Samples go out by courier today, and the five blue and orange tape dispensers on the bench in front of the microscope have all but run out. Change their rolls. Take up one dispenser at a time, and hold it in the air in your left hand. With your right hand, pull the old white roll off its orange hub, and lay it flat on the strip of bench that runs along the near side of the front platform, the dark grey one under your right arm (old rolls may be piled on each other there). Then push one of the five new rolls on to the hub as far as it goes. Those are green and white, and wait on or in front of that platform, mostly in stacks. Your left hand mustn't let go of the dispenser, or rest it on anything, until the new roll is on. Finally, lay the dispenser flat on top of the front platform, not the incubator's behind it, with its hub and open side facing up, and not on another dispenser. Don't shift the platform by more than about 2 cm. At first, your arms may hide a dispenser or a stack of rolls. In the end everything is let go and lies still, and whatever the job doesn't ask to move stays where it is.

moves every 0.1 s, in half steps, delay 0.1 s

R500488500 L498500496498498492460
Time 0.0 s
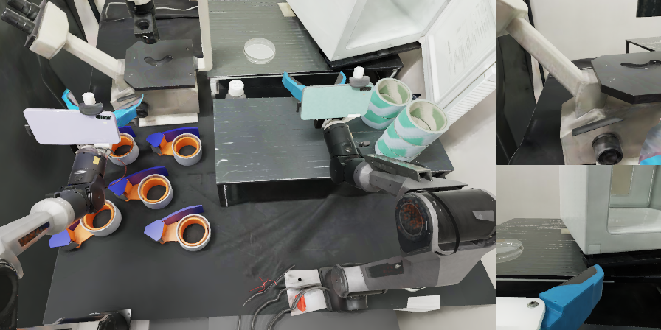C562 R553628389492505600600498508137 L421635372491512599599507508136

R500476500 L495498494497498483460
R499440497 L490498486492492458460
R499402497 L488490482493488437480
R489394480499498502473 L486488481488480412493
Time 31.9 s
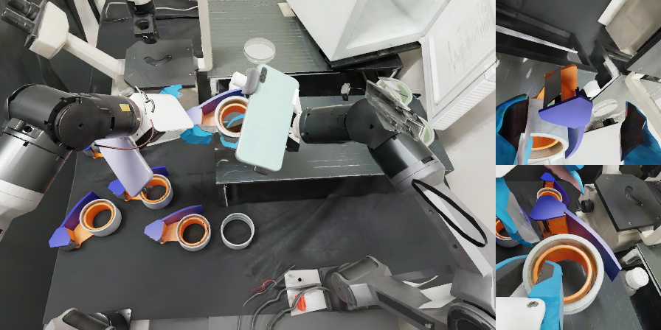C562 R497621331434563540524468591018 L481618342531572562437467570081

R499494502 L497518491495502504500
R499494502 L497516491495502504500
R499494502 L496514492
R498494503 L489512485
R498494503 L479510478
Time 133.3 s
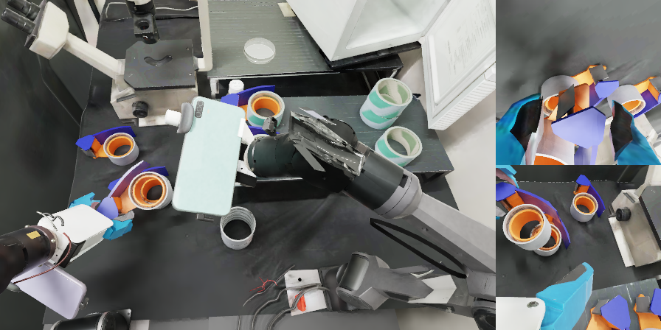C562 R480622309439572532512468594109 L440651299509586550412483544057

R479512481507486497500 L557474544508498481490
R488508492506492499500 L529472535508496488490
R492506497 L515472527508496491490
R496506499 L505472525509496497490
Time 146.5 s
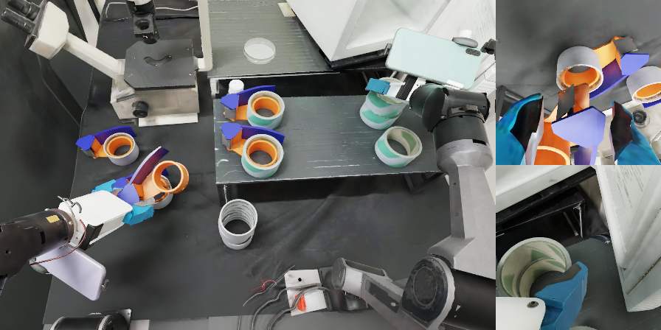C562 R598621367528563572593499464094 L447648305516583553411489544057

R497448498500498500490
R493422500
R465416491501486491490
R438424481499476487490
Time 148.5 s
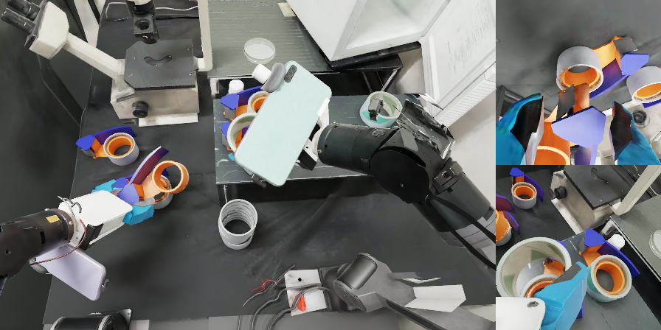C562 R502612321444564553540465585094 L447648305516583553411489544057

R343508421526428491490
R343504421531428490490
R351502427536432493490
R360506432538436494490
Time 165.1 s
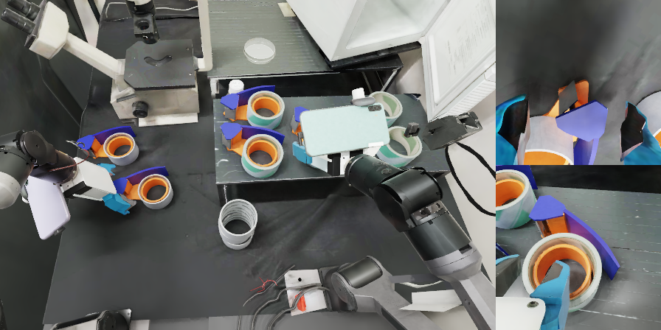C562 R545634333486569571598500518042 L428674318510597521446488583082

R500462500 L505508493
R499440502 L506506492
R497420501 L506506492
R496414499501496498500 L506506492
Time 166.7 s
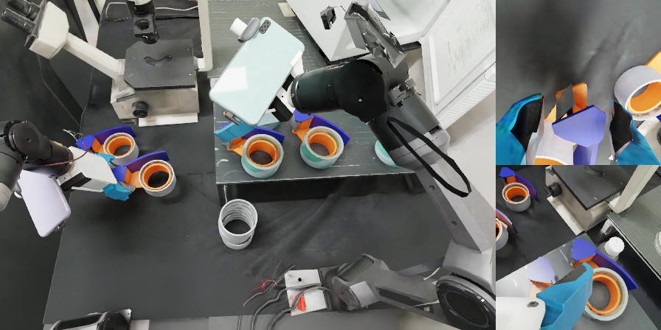C562 R496611338449573545543476587109 L434655323506594533437478574056

R387486512525444495500 L558362596542444481490
R403484514523454499500 L553372592540448477490
R432484511518468502500 L535398573534460479490
R453482509515480503500 L522418556529472483490
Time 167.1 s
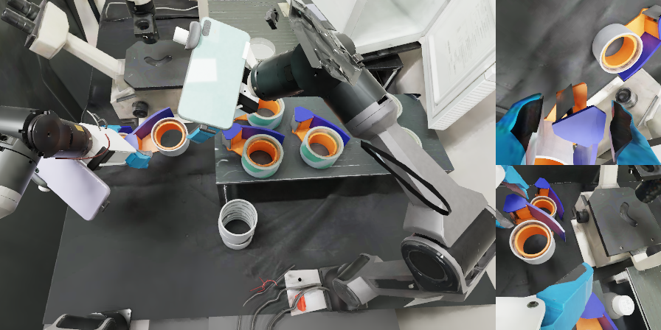C562 R480612339439571536516466593109 L444639335503587549417475550056

R473482508511490502500 L510442538520484492490
R484482509508496503500 L502456528515490496490
R491484506505498503500 L499460523513494499490
R495486507 L497464522513498499490
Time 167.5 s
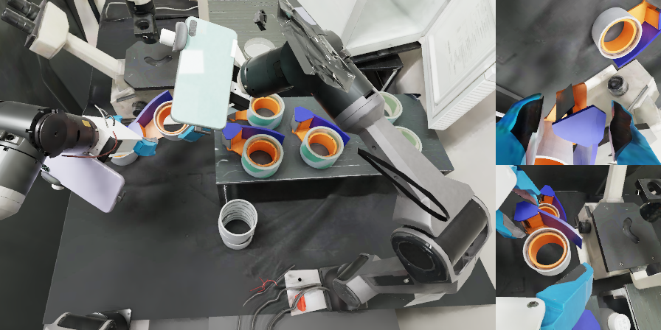C562 R477611340438570535512464593109 L445636337502585553413476543056

R495486507 L498466520513498499490
R495488507 L499468519512498501490
R497490505 L498470518510498500490
R497492505 L498476513508498498490
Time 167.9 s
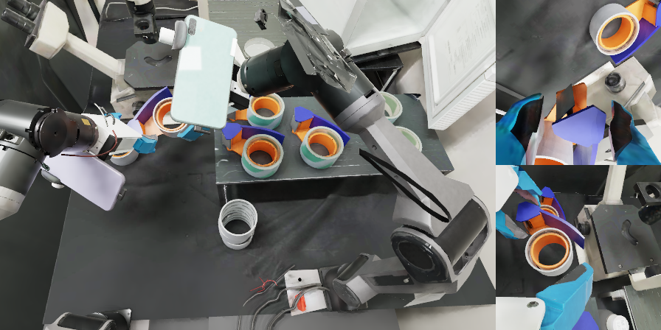C562 R477610340437569536512463592109 L445634339502583555413474542056

R498494503 L498486506
R499498502 L499494502
hold
hold
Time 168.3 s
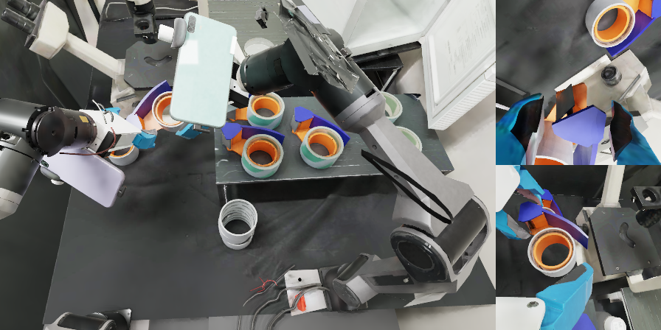C562 R476609340437568536512463592109 L445632340502582557413474541056

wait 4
R494510505
R488518511497498498500
R468542522
R450560531496496495500
R446560533
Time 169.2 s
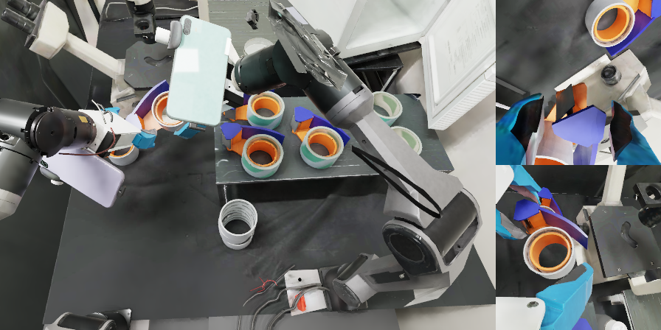C562 R472615344437570534511464593109 L445632340502582557413474541056

R445554530
R460536523
R469520520
R484504513
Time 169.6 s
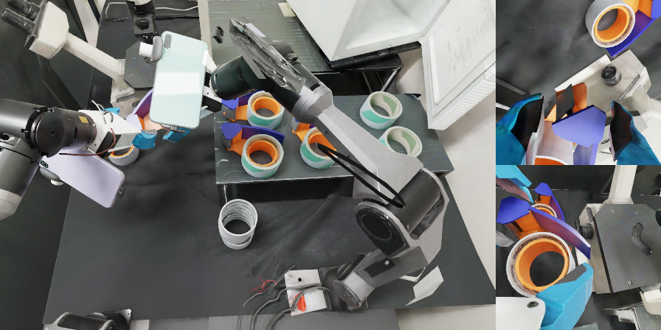C562 R465625347438571533510466593109 L445632340502582557413474541056

R494496508
R499494504
R499494504
R501492503
R501494503
R501494503502500501460
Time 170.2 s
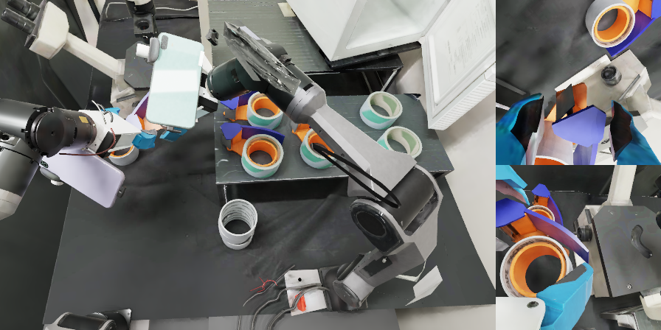C562 R464625348437571533510465593109 L445632340502582557413474541056

R501496503502500501460
R502498501502500501464
R501498498500500500472
R501500498500500500473
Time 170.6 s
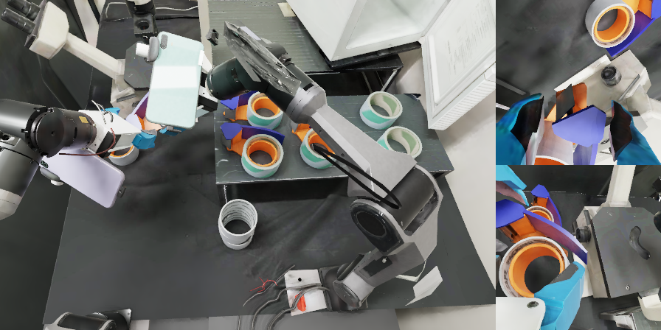C562 R464625348437570533510465593086 L445632340502582557413474541056

R501500498500500500473
R501486496
R500474490
R500446478
R501424467
R518420459493506503490
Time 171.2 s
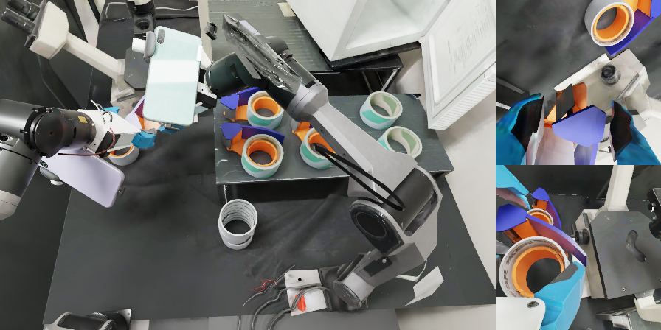C562 R463618346437570534509463593086 L445632340502582558413474541056

R537424457489512505490
R574448456480526508490
R607470457472538512490
R636494458467548516490
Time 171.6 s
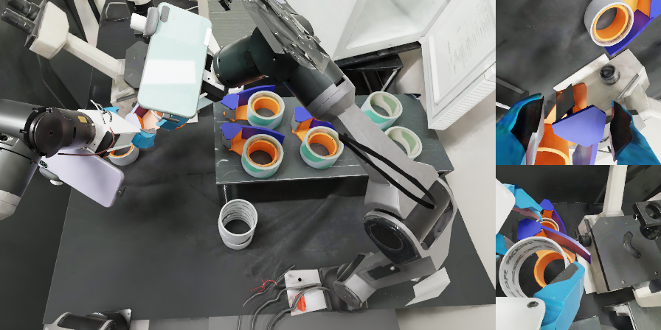C562 R472607339438569536521471593086 L445632341502582558412474541056

R647512456466554518490
R649516449469556520490
R648512451475558522490
R648506451484560523490
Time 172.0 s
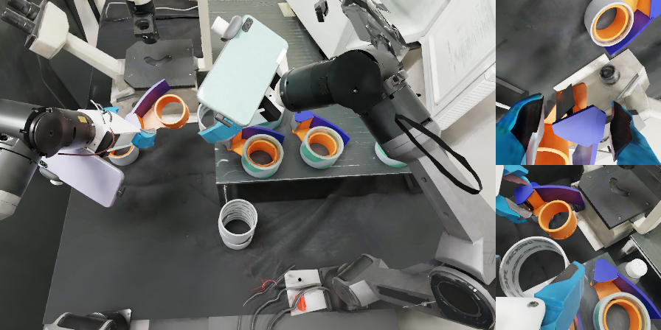C562 R498609331444571543550488586086 L445632340502582558412474541056

R648506451490560522490
R646506450498562520490
R648508451502564518490
R648510451509568516490
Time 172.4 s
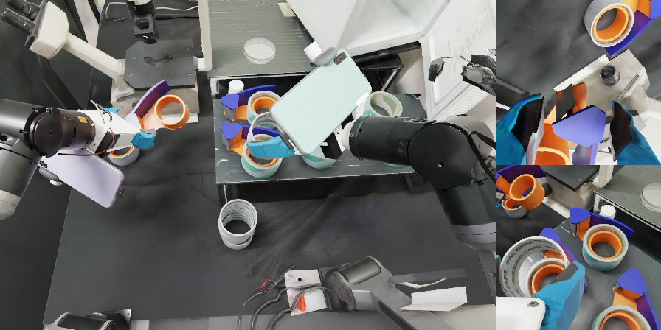C562 R524609322454565561577495563086 L445632340502582557413474541056

R651514453514570512490
R652522452515574510490
R654524456519578508490
R650536455515580506490
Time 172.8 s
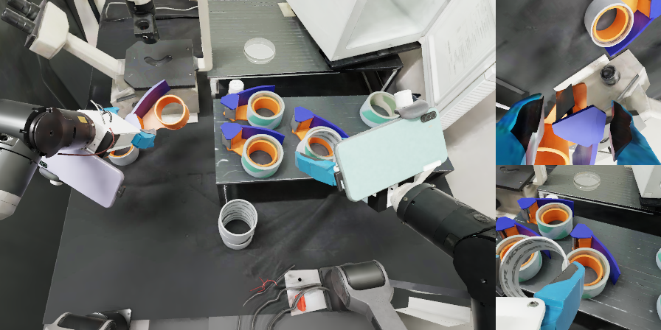C562 R549610314480553582596495526086 L445632340502582557413474541056

R645546454512582504490
R643558455506582502490
R638566454500582500490
R632576453493580503490
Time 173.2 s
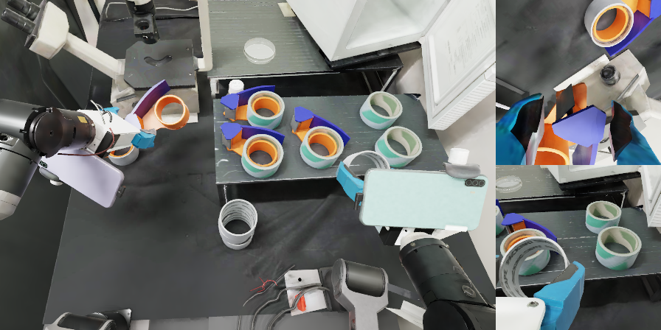C562 R572617307520547586598495480086 L445632340502582557413474541056

R628584452489578505490
R625592452483576510490
R625594452481574516490
R625596470480566522490
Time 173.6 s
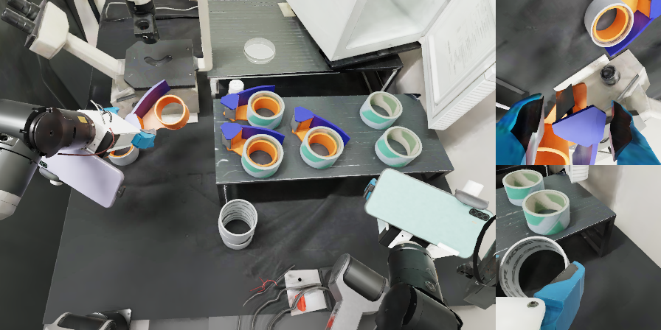C562 R593633299552555565581494441086 L445632340502582557413474541056

R625600484481560528490
R610606510484544530490
R596610527488532528490
R565610533492518522490
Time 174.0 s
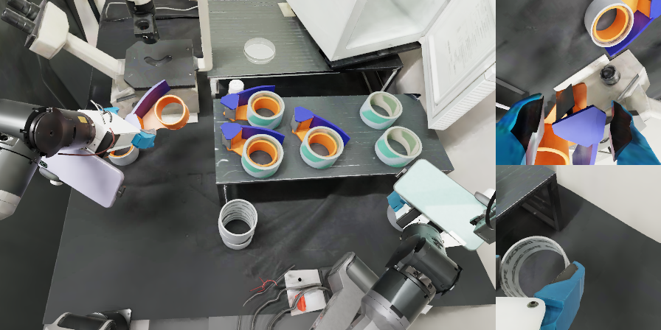C562 R610651299556571543563498422086 L445632340502582557413474541056

R544608531495512514490
R524590519499508509490
R512572511
R507548505
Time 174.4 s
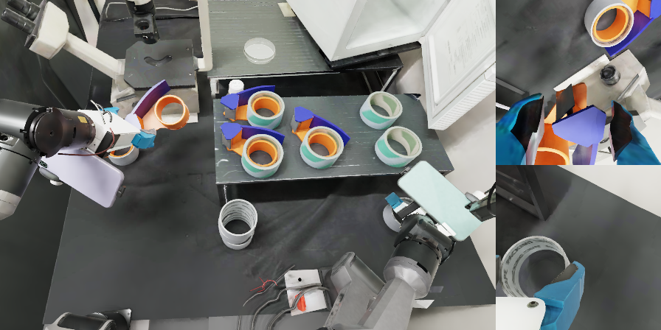C562 R615667303553576539559500419086 L445632340502582557413474541056

R503534502
R503520499
R503512499
R501508498
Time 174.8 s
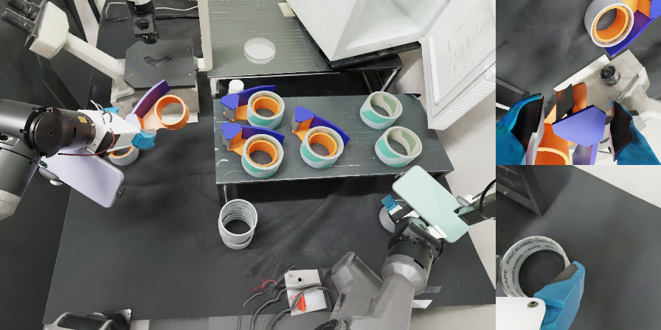C562 R616670303553575539559500419086 L445632340502582557413474541056

R499506497
R499506497
R499508497
R499506497499502502521
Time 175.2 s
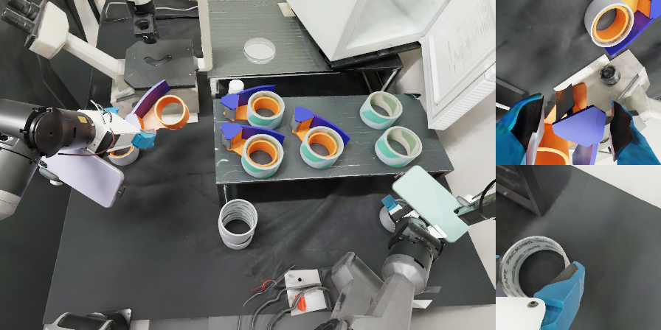C562 R616670303553575539559500419086 L445632340502582557413474541056

R499504497500502500521
R500502500500500500516
hold
hold
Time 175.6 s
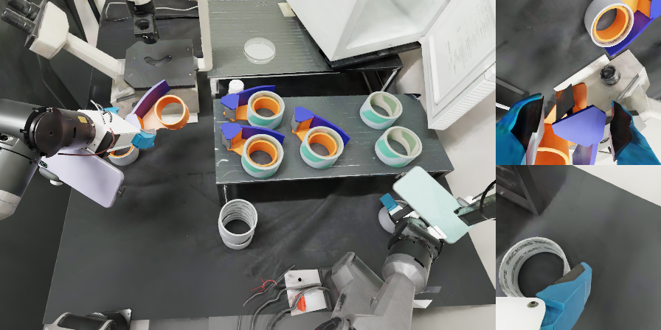C562 R616671303553575538558500419105 L445632340502582557413474541056

hold
hold
hold
hold
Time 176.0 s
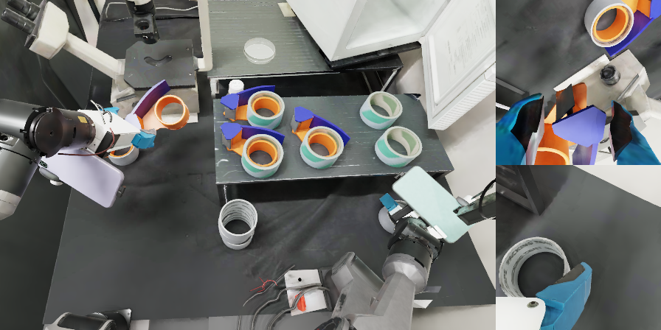C562 R616671303553575538558500419105 L445632340502582557413474541056

hold
hold
R498486499
R499474497
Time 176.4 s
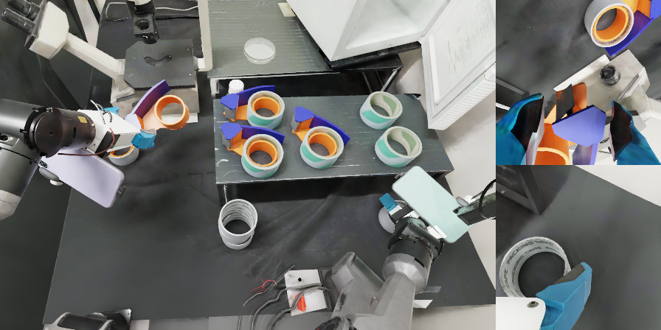C562 R616671303553576538559500419105 L445632340502582557413474541056

R499436494497496498500
R498406492493492495500
R490382479477468477508
R481374465461446461508
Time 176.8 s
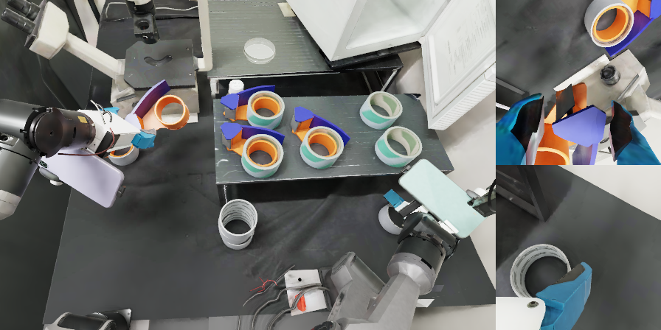C562 R616658303553575539563495423109 L445632340502582557413474541056

R464370478465436456500
R452368496475436459500
R441374540492440473500
R430382573502444487500
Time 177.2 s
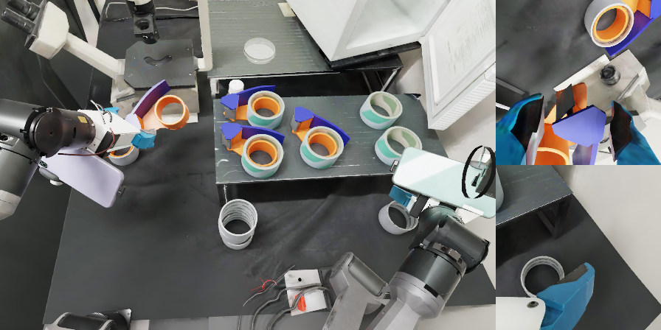C562 R610636303555568548582468452113 L445632340502582557413474541056

R430404612508454506500
R435424633510462517500
R448446649511476527500
R458458656512486532500
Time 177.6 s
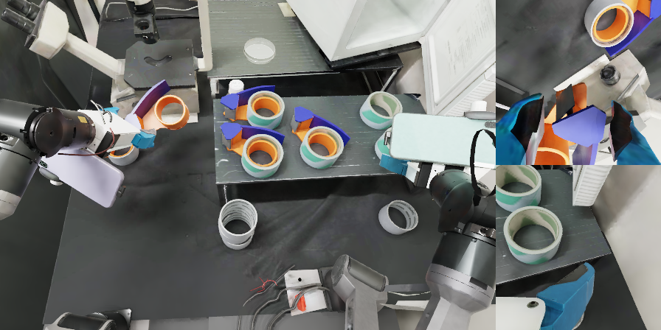C562 R599623324536569563593475474113 L445632340502582557413474541056

R470466649515498535500
R478472638516504533500
R486482602512506528500
R490482571511506520500
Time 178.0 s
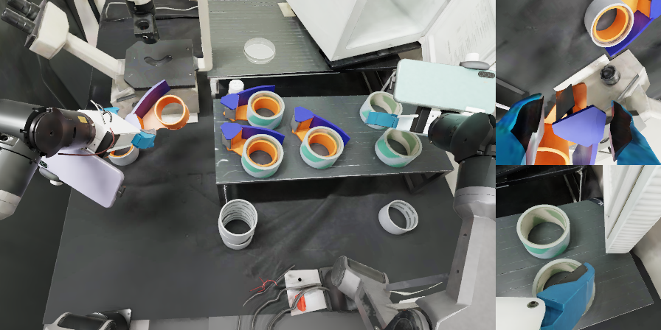C562 R595621347522572566596494474113 L445632340502582557413474541056

R494484537508504510500
R498486518505504506500
R500486507
R499486504
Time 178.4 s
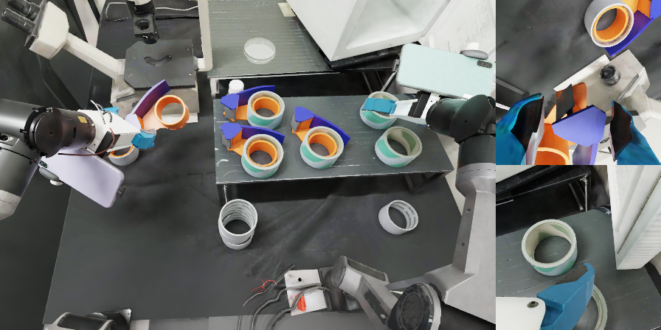C562 R594621351520571567596499473113 L445632340502582557413474541056

R499486502
R499488502
R499490502
R500494500
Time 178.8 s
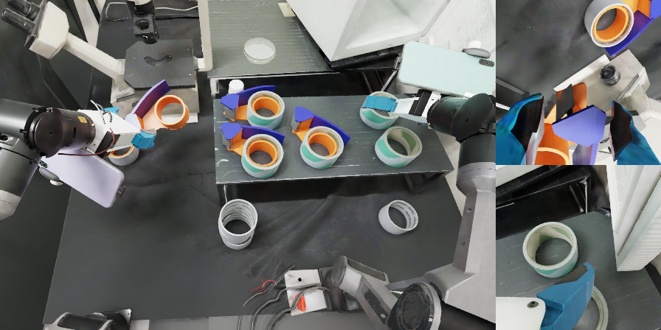C562 R594620352520571568596500472113 L445632340502582557413474541056

hold
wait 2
R502508508
R503514517
R510536538
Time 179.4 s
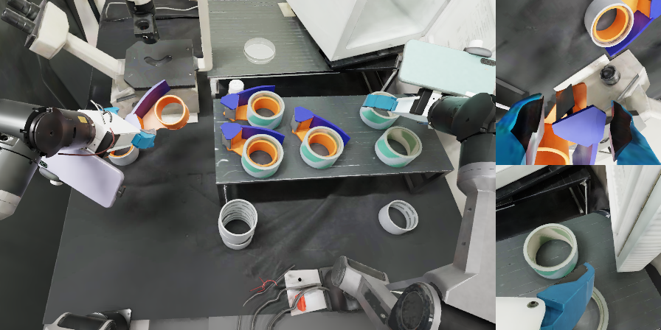C562 R595620352520570568596500472113 L445632340502582557413474541056

R516558557
R520568562
R518564559
R515548545
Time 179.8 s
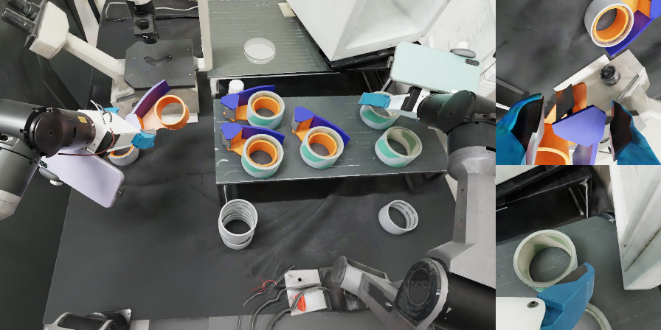C562 R597629362520571568596500472113 L445632340502582557413474541056

R512534532
R508522517
R503514509
R501510503
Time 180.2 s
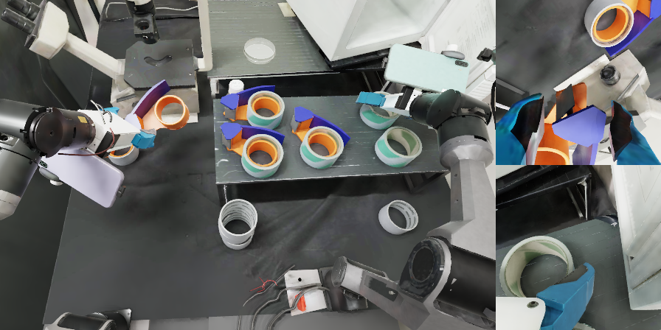C562 R598632366520570568596500471113 L445632340502582557413474541056

R500510500
R500510500
R500510500
R500508500499498497460
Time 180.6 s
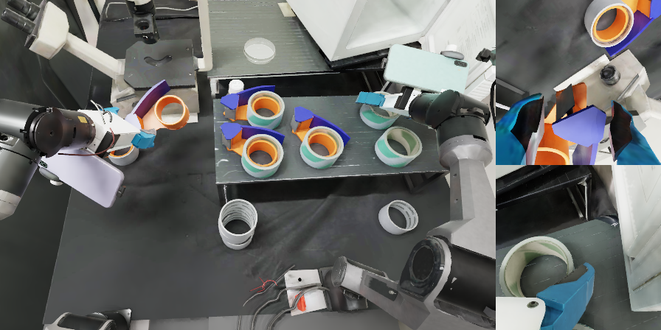C562 R598632366520570568596500471113 L445632340502582557413474541056

R500504500499500497460
R500502500498500499463
R501502498498500499468
R501502498500500500468
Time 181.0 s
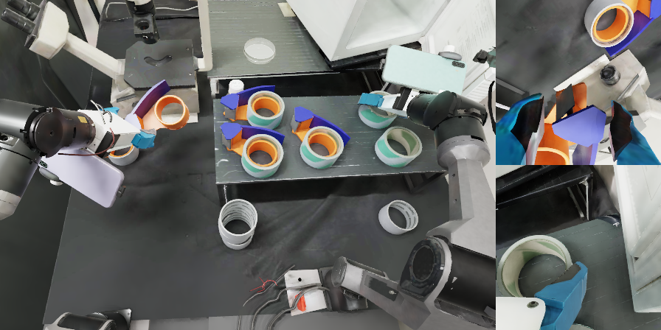C562 R598633366520570568596500472093 L445632340502582557413474541056

R501502498500500500468
R501486498
R503472499
R497444501501498498490
R492414504502496497490
R461406517505480489490
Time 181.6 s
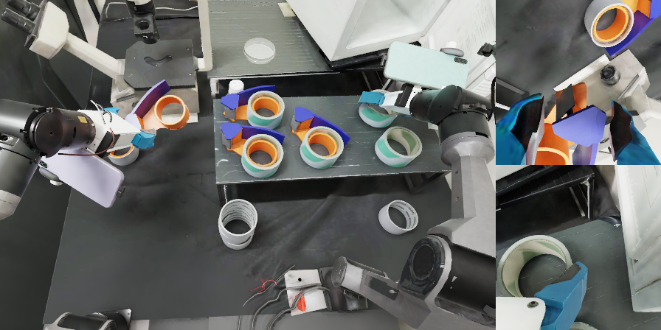C562 R597628366519571567596500473093 L445632340502582557413474541056

R431412530505464482490
R385432540504442473490
R357444545505428467490
R336452538508422464490
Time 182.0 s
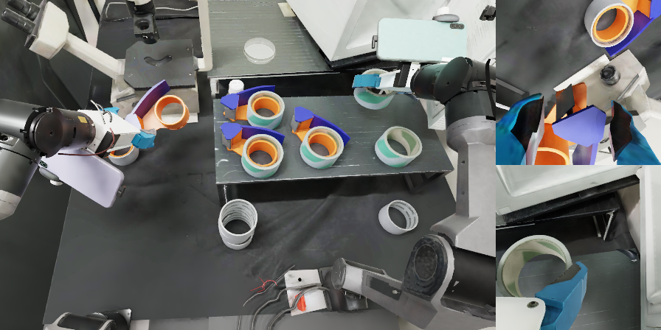C562 R582617372509568572599487499093 L445632340502582557413474541056

R327454526509422465490
R326454506510424468490
R325454489510424471490
R327456469513426475490
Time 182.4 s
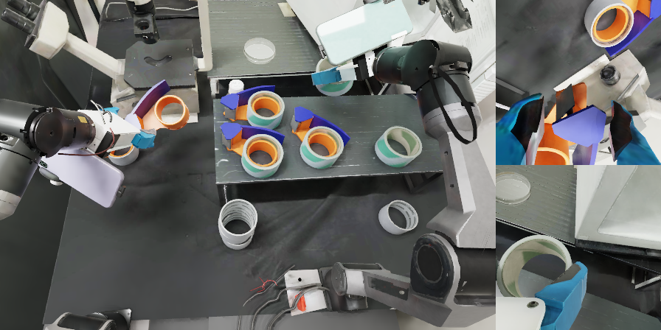C562 R554612374488566574586469541093 L445632340502582557413474541056

R328460457512428479490
R331464442512430482490
R333462432513430485490
R338464425514432487490
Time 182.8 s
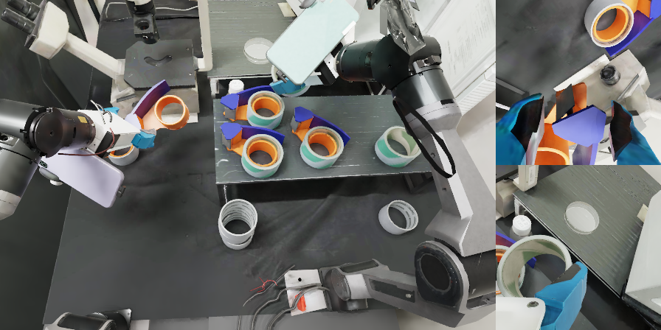C562 R526609366467566567558458570093 L445632340502582557413474541056

R339466421514432490490
R340468419515432493490
R340470419515432493490
R338472418518432495490
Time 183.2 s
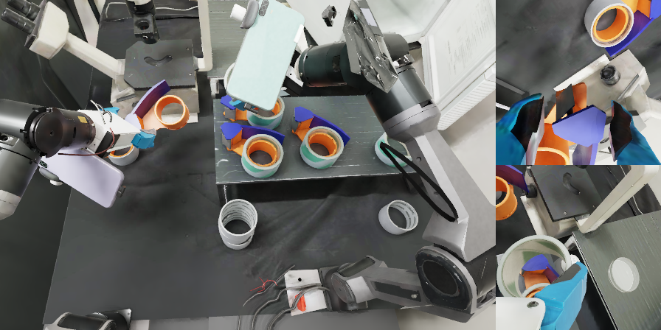C562 R499607353447565554525452584093 L445632340502582557413474541056

R339470416519434496490
R349478423521438498490
R360480428523442499490
R392502452522454500490
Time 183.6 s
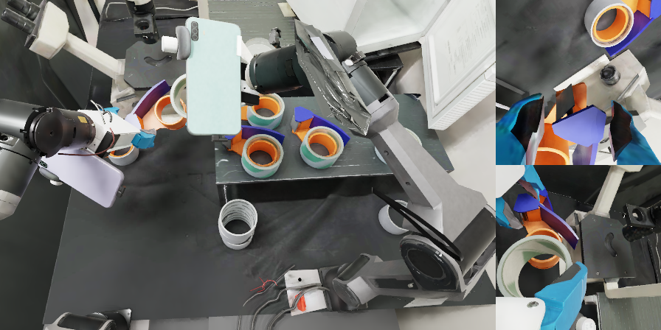C562 R473607340433564537492444583093 L445632340502582557413474541056

R418516478519466504490
R452518503513482506490
R475518515508494506490
R488504514505498506490
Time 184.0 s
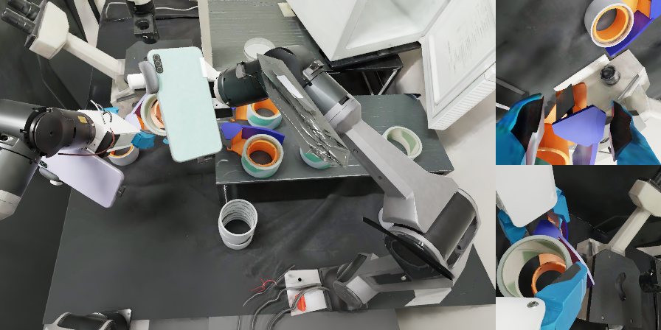C562 R464614337428563529479440577093 L445632340502582557413474541056

R495488511505500506490
R494478508505500506490
R497476508504502508490
R497476508504502508490
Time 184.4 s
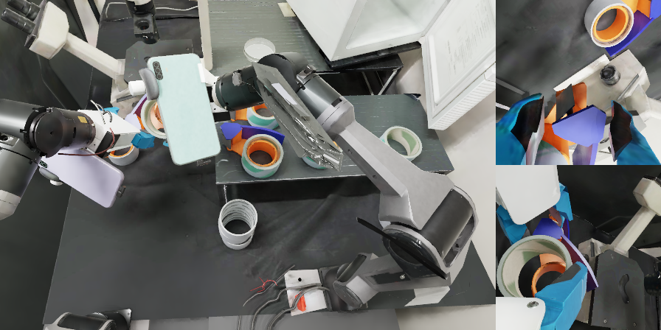C562 R463615337428563529479440577093 L445632340502582557413474541056

R497476508505500506490
R499478504504500505490
R501482503
R499484502
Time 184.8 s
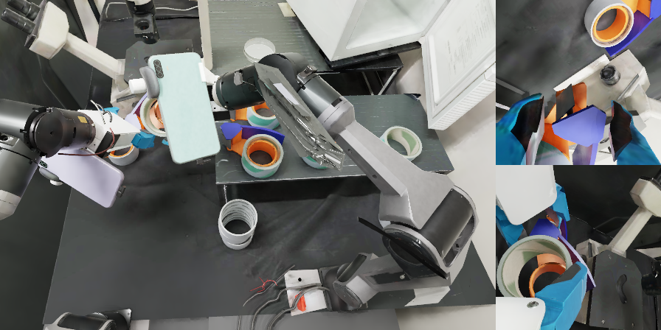C562 R463614338427562530480439577093 L445632340502582557413474541056

R500486500
R500490500
R500496500
hold
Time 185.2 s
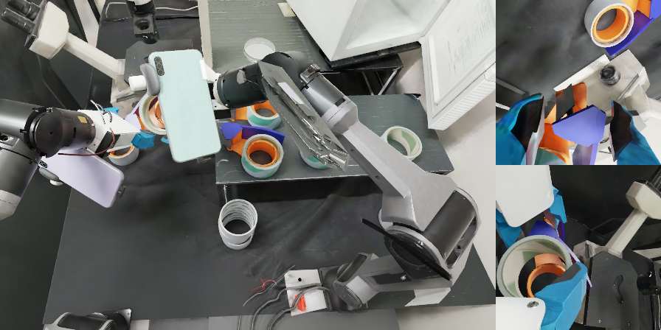C562 R463612338427561531481438576093 L445632340502582557413474541056

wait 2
R502504501497502501490
R502508504496504499490
R501514506
R501520506497502498490
R500526510498500496490
